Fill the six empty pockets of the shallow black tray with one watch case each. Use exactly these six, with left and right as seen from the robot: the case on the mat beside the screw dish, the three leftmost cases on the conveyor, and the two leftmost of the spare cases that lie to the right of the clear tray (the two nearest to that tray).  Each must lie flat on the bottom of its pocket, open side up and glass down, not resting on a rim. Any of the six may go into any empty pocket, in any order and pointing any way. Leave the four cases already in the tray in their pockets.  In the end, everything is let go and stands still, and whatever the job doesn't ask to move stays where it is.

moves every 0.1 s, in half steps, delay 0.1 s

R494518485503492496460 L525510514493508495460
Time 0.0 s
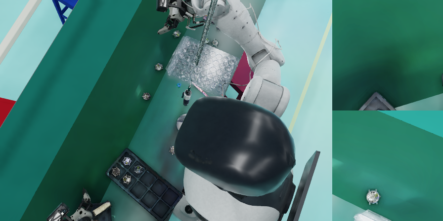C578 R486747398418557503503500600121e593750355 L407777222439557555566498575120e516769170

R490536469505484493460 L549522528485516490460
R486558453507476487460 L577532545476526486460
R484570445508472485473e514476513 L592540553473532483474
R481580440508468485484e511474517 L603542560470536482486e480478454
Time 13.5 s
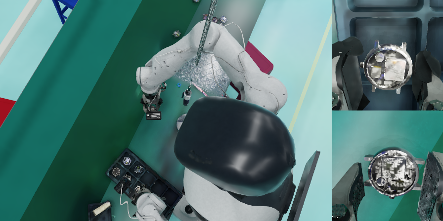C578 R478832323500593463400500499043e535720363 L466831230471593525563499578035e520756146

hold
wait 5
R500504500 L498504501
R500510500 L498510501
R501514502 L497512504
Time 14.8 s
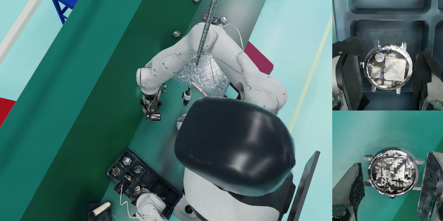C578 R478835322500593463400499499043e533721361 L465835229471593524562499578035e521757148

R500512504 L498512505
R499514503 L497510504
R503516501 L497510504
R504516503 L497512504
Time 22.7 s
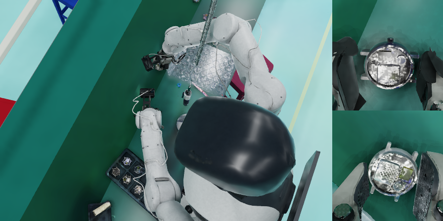C578 R485841384466593486461500592035e555723370 L480842325500593538600499503041e494757228

R501500502500500500490 L499500498500500500485
R501500502500500500490 L499502498500500500485
R501474502 L499476498
R501450502 L499452498
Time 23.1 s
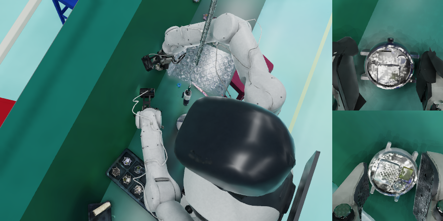C578 R486840384466593486461500592035e555722371 L480841324500593537600499503041e493758227

R493442488501490502490 L500438487502508499490
R489448472501478502490 L501438468502514499490
R489460442498468501490 L496448429501520502490
R486466423499462503490 L500454402503526501490
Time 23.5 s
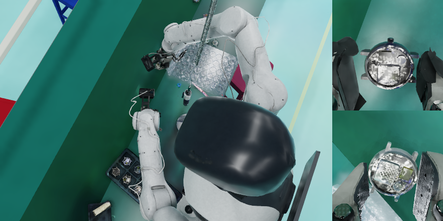C578 R485831380468593483452499588035e559717373 L479829319503593537600499495041e489760218

R485478406498456501490 L498474378500530500490
R484488399498454501490e487506498 L497488372500530500490
R483496393500452500490e478512494 L496498366500530500490
R484500390498454501490 L498504365500530500490
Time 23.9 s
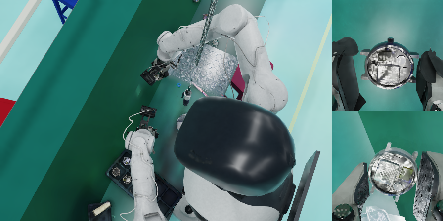C578 R483827362475593474427499569035e557715372 L479825294511593536597499474041e484761195

R485502392498452501490 L498506365500530500490
R486502394498452501490 L499506364500530500490
R487506396499454498490 L499510368500530500490
R489510399499456498490 L498514374500528500490
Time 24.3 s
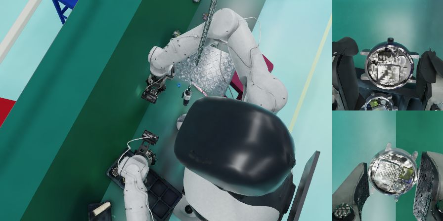C578 R480828341484593467409499541035e549717370 L478826267518593533588499453041e481756171

R492514418500464500490e456522478 L498518394499522498490
R494518435500470500490e464522479 L498522412497518499490
R494516455497478499490 L501520443500512500490e486462466
R494512467498484501490 L503518460499508498490e481466478
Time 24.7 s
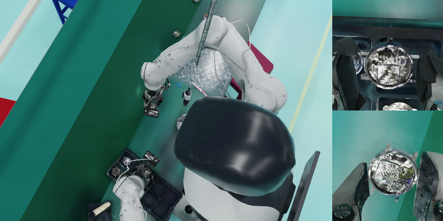C578 R478831326493593464402499517035e541720366 L477830248523593530580499440041e481748156

R495508487500494500490 L498510480
R498502492 L498504492
hold
hold
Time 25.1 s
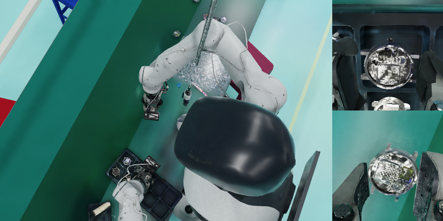C578 R478832323495593464401499513035e538721364 L477832244524593528578498438041e479745154

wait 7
R500506500 L500504500
R500510500 L500510500
R500512500 L502514499
R498512501 L506514499e484488504
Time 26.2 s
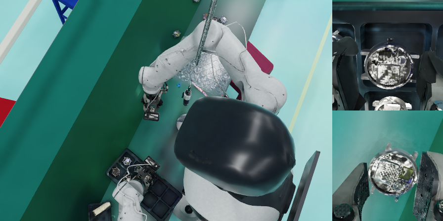C578 R478833323495593463401500513035e538722364 L477833244524593528578499437041e479744154

R500512500 L506514499e482486505
R500514500 L497514495
R500514500e487496493 L498514496
R501514502e487496493 L502514499
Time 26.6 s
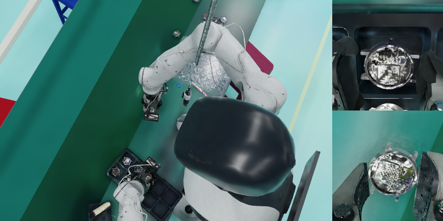C578 R477835323495593463401500513035e537723363 L477835243525593528578499437041e477743155

R500512504 L504514500e489494506
R497512504 L506516499e487490505
R501514502 L498514496
R503514501 L498514496
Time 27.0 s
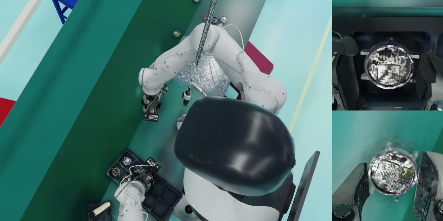C578 R477837323495593463401500513035e535723362 L478838243525593528578498437041e475743156

R503514501 L500512500
R503514501 L503514501
R501510502 L504510500
R501506502 L504506500e490492503
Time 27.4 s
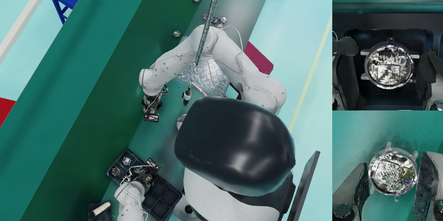C578 R477840323495593463401500513035e534724361 L477840242524593528578499437041e475743157

L504502503e490492503
hold
hold
hold
